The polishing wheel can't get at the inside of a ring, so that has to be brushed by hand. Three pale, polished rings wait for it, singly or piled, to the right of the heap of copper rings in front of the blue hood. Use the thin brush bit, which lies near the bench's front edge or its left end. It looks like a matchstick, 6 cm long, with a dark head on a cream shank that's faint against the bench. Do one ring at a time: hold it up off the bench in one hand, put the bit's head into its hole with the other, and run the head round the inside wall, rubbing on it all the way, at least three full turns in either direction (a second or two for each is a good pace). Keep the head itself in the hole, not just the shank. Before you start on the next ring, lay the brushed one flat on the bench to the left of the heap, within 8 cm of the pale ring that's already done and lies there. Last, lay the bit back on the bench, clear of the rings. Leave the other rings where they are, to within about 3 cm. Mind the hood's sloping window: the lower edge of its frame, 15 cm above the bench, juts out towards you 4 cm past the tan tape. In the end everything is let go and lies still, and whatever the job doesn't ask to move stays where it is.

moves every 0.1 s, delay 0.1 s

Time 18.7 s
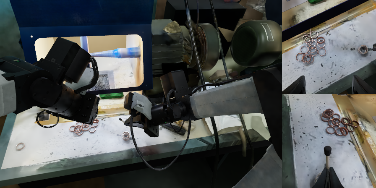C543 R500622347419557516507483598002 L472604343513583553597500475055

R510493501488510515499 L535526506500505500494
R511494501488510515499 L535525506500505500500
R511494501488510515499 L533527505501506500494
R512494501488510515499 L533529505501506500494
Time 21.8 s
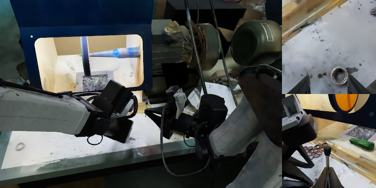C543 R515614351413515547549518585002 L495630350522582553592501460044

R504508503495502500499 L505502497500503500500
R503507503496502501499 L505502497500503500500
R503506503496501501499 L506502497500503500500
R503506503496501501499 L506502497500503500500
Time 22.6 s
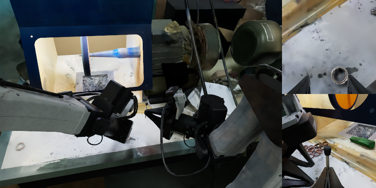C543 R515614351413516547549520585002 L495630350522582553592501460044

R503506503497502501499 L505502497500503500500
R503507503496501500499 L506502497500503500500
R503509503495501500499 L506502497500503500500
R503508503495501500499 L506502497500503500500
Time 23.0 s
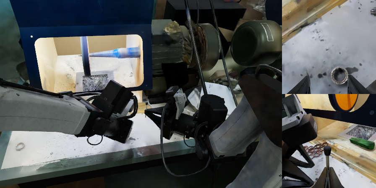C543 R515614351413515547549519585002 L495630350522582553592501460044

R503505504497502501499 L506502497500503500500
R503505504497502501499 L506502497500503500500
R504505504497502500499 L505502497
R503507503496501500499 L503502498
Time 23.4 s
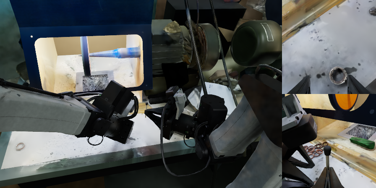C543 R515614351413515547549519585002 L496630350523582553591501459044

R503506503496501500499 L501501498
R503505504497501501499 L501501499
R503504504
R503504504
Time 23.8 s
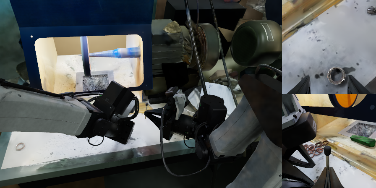C543 R515615351413516547549520585002 L496630350523582553591502458044

R503505504497502500499
R503505504497502500499
R503505504497502500499 L503503498499502499500
R503505504497501501499 L505504497498503498500
R503505504 L507506497497503497500
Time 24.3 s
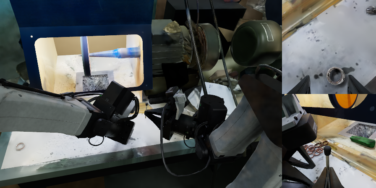C543 R515615351413516547549520585002 L497631350524582552590501457044

R503505504497501501499 L507507496497503497500
R503506504497502500499 L507505497497503497500
R503506504497502500499 L504506498498502498500
R503506504497502500499 L502507499
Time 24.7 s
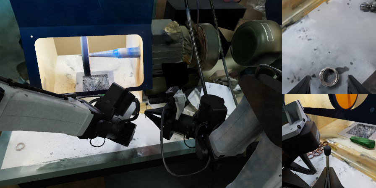C543 R515614351413516547549520585002 L499633349528582549589497455044

R503506503497501501499 L501508499498500500500
R503505503497501501499 L499509499
R503505503497501501499 L499509500
R503505503497501500499 L500507500499500501500
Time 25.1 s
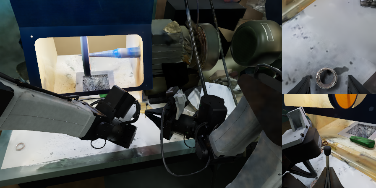C543 R515615351413516547549520585002 L499635349528583548589497454044

R503505503497501500499 L499508500
R502504503497501500499 L499508500498500501500
R502503503 L499507500
R502502504 L500507500
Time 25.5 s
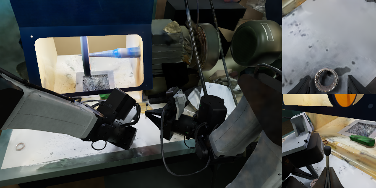C543 R515615351413516547550521584002 L499638348527584547589497454044

R502502504 L500507501499499501500
R502502504 L499508500
R502502504 L498508499498499502500
R502502504 L500500500500500500500
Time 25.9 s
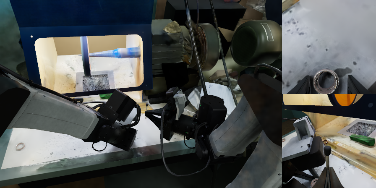C543 R515615351413517547550521584002 L500640349527584546589497454044

R502502504
R502502504
R501502503
R501500503
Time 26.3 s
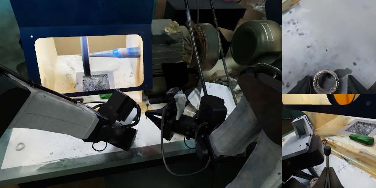C543 R515616351414517547550522584002 L500640349527584547589497454044

R500499503
R500498502
R499498502
R500498502
R500498502 L499487506501500499500
R499498502 L499474511501499498500
R499498502 L500474511
R499498502 L503474512504499496500
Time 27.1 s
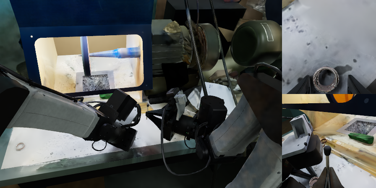C543 R516616352414517547550522583002 L499640348526586544588497453044

R499498502 L503477513505499496500
R499498502 L503480512505499496500
R499498502 L503482511504499497500
R499498502 L503485510504499497500
R499498502 L503487509504499497500
R499498502 L502487509504499498500
L502487509504499498500
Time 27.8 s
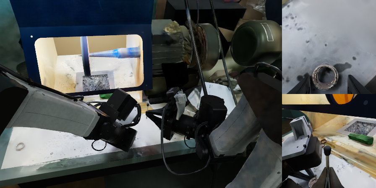C543 R516616352414517548550522583002 L499640347526586543588497453044

L501487510504499498500
L501487509504499497500
L501487509504499497500
L501487509503499498500
L500488508503499498500
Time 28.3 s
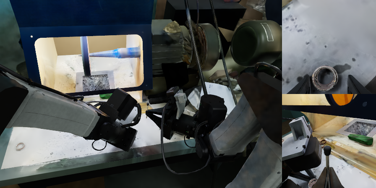C543 R516616352414517548550522583002 L499639348526586544588497453044

L501487509503499498500
L500488509503499498500
L501487509503499498500
L501487509503499498500
L501487509503499498500
L500488509503499498500
L501487509503499498500
L502488508503499498500
L502488508503499498500
L502488508503499498500
L502488508503499498500
L501488508503499498500
L502488507503499498500
L502488507503499498500
L502488507503499498500
L502488507503499498500
L502488507503499498500
L502490506503499498500
L500493504
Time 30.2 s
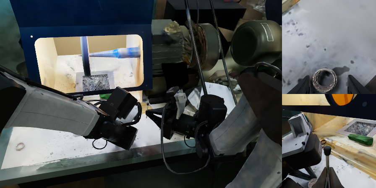C543 R516616352414517548550522583002 L500638348527585545588497453044

L499497503
L499499502
L499499502
L498498504
L497497507501498499500
L497497506
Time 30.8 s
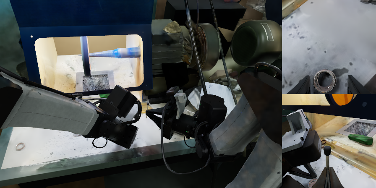C543 R516616352414517548550522583002 L500637349527585546588497453044

L499497504
L500498502
L500498502
L500498502
L500499502
L500499502
L499499502
L499499502
L500499502
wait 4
L500499501502504502500
L499500501503509505500
L499500501503509505460
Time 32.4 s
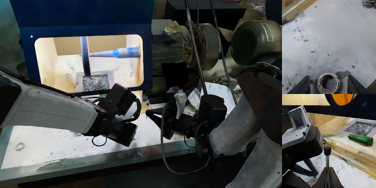C543 R516616352414517548550522583002 L500636350527584546588497453044

L500500501502507504460
L500500500501504502479
L500501499501502501479
L499502499500502501479
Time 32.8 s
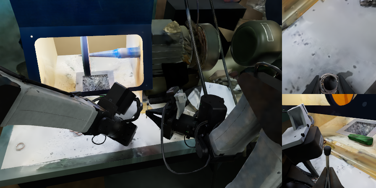C543 R516616352414517548550522583002 L500635351527584547586501448022

L497492496
L496482494500503501490
R495501496500498500499 L490471489499508501490
R489502492500496501499 L486464488498513500490
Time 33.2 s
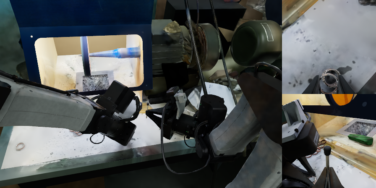C543 R516616352414517548550522583002 L498632349527585546585501447022

R488502492500495501499 L489471489498514500490
R482504487499493500499 L486481485498516500490
R476505483499491500499 L479491477495518500490
R471505479500489500499 L471496471493520501490
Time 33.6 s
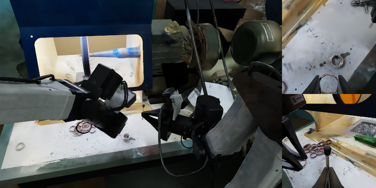C543 R511616350411516542545522586002 L492621347531585542579500439022

R480504485500492500499 L479503474494517501490
R478504484500491500499 L480502479494518501490
R472504481500489501499 L476498483494519501490
R465505477500486501499 L470489490495521500490
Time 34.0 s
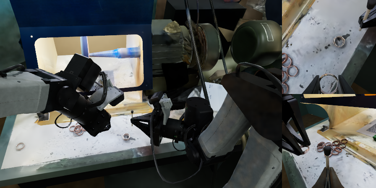C543 R504617345407516534537522590002 L485617343535587535572498431022

R468511479496487499499 L479475500498523497490
R471516481492488497499 L487468505498526496490
R473520482490489495499 L502474504498524496490
R474521481489489495499 L513485503498521497490
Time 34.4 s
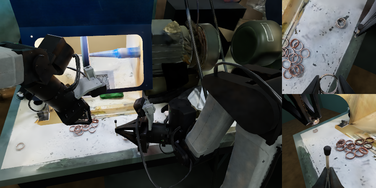C543 R492621338403519516521527594002 L473608341539589522559494420022

R473509490497490499499 L515499498497515498490
R474498499502492502499 L511506497497510498490
R477492503505493503499 L508510495496507499490
R481491502505494504499 L507511495495505499490
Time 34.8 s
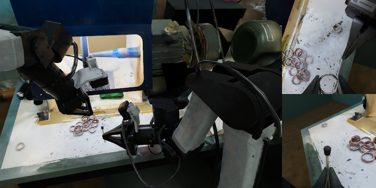C543 R483624336403522506512530595002 L475604343543589519549495413022

R485494500504494503499 L507511495495504499490
R489498498503495502499 L507510495495504499490
R491497497503496502499 L506510496495503499490
R491497497502496502499 L506510497495503499490
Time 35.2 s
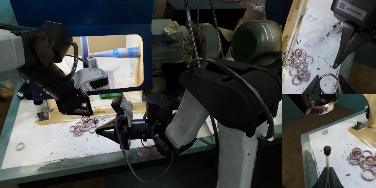C543 R479622338402519504508526596002 L475604343543589518548495413022

R491496498503497502499 L505510498496502498490
R491496499503497502499 L505510499496502498490
R492496499503498502499 L505511499496502498490
R493498499502498502499 L505511499496502499490
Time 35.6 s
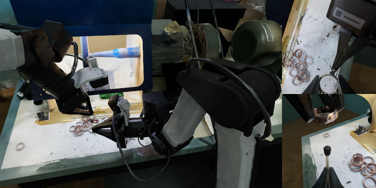C543 R476620338401517502506524597002 L475603343543588518548495413022

R495500499 L505511498496502499490
R497501499 L505511499496502499490
R498501498 L505511499496502499490
R498500498 L505511499496502499490
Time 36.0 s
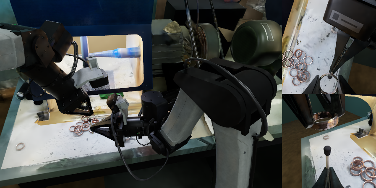C543 R475620339401516502505522597002 L475603343543588518548495413022

R498501498 L505511499496502499490
R498501497 L505511499496502499490
R498501497 L505508498497502499490
R499501497 L504504498
R499501497 L502501499
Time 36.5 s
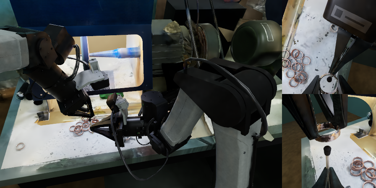C543 R475620339401516502505522597002 L475606343543589516548492413022

R499501497 L502502499
R499501497 L502502499
R499501497 L501502499
R499502497 L501502499
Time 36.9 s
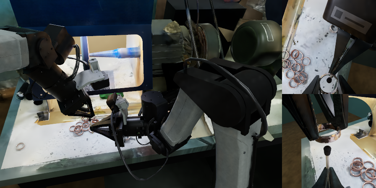C543 R475620339401515502505522597002 L476606343543589516548492413022

R499501498 L501502499
L501502499
L501502499
L501502499
L501502499
L501502499
L501502499
L501502499
L501502499
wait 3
R503497505502502501499
R505493510504504503499
R505489511506504504499
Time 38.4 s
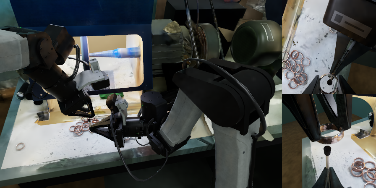C543 R475619339401515501505521598002 L476606343544589515547492412022

R504489509506503504499
R504492509505503503499
R504493508504503502499
R502496505502502501499
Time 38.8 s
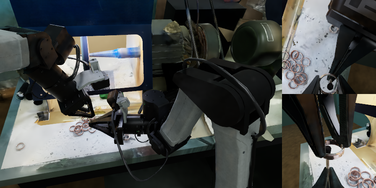C543 R475616339401510503504515599002 L476606343544589515547492412022

R500497502
R500497501502501501499
R501498502
R502499504
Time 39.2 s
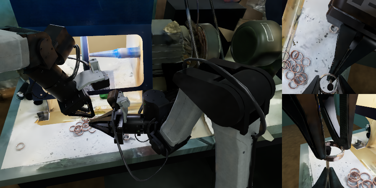C543 R475615339400509503504514599002 L476606343544589515547492412022

R502499504
R502499503
R502499503
R502499504
R502499503
R502499503
R502499504
R502499504
R502499503
R502499503
R502499503
R502499503
R502499504
R502499503
R501500502
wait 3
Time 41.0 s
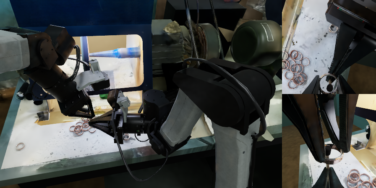C543 R475615340400509503504513599002 L476606343544589515547491412022

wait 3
R499501498500499500499
R497502495499498499499
R494503498500502499499
R491504502500507498499
R494504509500510498499
R499504514500511498499
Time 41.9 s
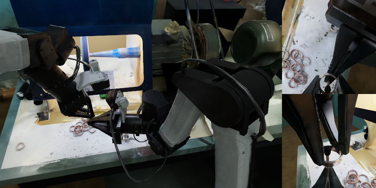C543 R473615340401509506507513599002 L475606343543589515548492412022

R506502513500507499499 L502498499
R512501513499504500499 L503498498
R514501508499500500499 L503498498
R516500504499496501499 L502498498
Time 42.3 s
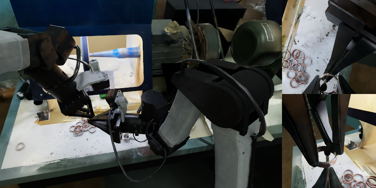C543 R474615342401509509511513599002 L475606343543589516548493412022

R515500497498493501499 L501499498
R514500494498491501499 L499499498
R509500489498490501499 L498500499
R504500483498488501499 L496500499
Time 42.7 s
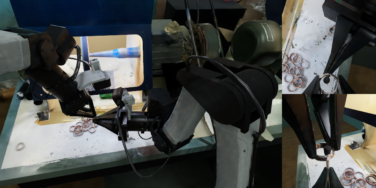C543 R477614342400508503504513599002 L477606343546588515546491412022

R496502484498492500499 L494501500
R490503487499496499499 L494501500
R487503494500502498499 L494501500
R485504498500506498499 L494501500
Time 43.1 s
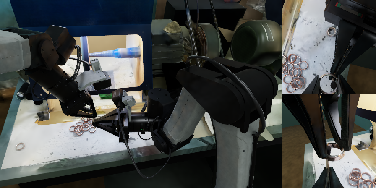C543 R477614339400507498499514599002 L477606343546588514546490412022

R487504503500509498499 L495501502
R488504506501510498499 L496500502
R494503511501511498499
R499503515500511498499 L502497500
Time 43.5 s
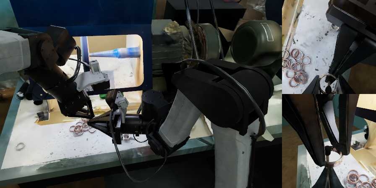C543 R473615340401509506507513599002 L475607343542590515548493412022

R506502513500507499499 L503497500
R512501514500504500499 L504497499500501497490
R514500507499499500499 L504496499500501496490
R517499504499496501499 L504497499500501497490
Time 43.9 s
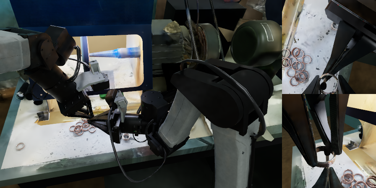C543 R474615342401509510511513599002 L475607343542590516548493412022

R515499498498493501499 L503497498
R515499495498491501499 L502498499
R509499489498490501499
R505499484499489501499 L497499500
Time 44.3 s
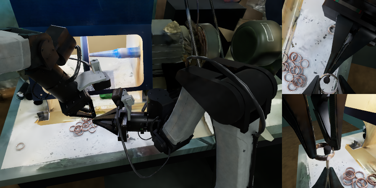C543 R477615341400508502503514599002 L477606343545588515546491412022

R497500486499493500499 L495500501
R490502488499497499499 L496500501
R487502493500501499499 L496500501
R485503497500505498499 L496500501
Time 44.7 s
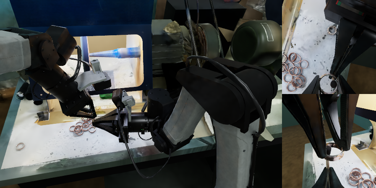C543 R477614339400508498499514599002 L477606343545588514546491412022

R488504503500508498499 L496500501
R489504506501510498499 L497499502
R494503511501511498499 L500498500
R499503515500512498499 L502497500
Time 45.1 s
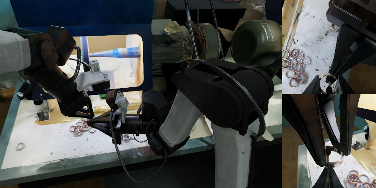C543 R473615340401509506507513599002 L475607343542590515547493412022

R506502513500507499499 L503497499500500497490
R512501514499504500499 L504497499500501497490
R514500506499498500499 L504497499499501496490
R516500503498495501499 L504497499499501496490
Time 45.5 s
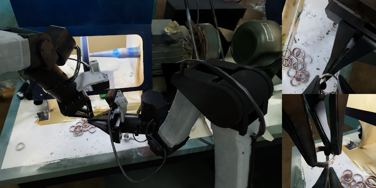C543 R474615342401509510511513599002 L475607343542590516548493412022

R515499498498493501499 L503497498499501497490
R515499495498491501499 L502498499
R509499490498490501499
R505499485498489501499 L498500500
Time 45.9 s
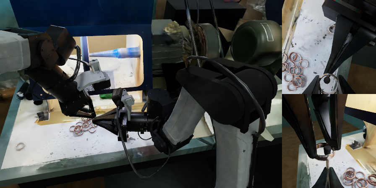C543 R477615341400508502503514599002 L477606343545588514546491412022

R497500486499493500499 L496500501
R490502488499497499499 L497500501
R487503493500501499499 L497500501
R485503498500505498499 L497500501
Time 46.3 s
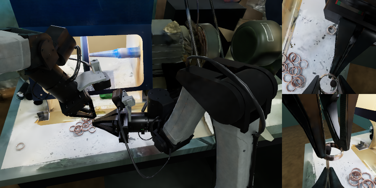C543 R477614339400508498499514599002 L477606342545588514546490412022

R488504504500509498499 L497499502
R489504507501510498499 L498499502
R494504512500511498499 L500498502
R499503516500512498499 L502497501
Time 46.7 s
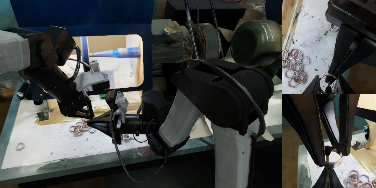C543 R473615340401509506507513599002 L475607343542589515547492412022

R506502514500507499499 L503497501
R512501515499505499499 L504497500
R514500507499499500499 L504497500500500497490
R516499504499496501499 L504497500500500497490
